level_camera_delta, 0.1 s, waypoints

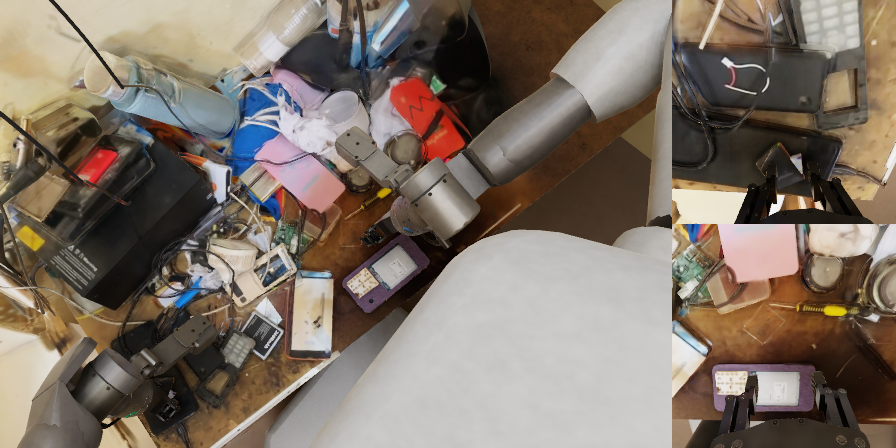R 73 838 269, -17 97 19, 73 0 68, 51. L -269 913 11, 0 100 -1, 75 -1 -66, 30. Camera 940, 0 95 31, 100 0 0

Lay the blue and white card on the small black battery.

R500499500499500499499 L498498501501500501499
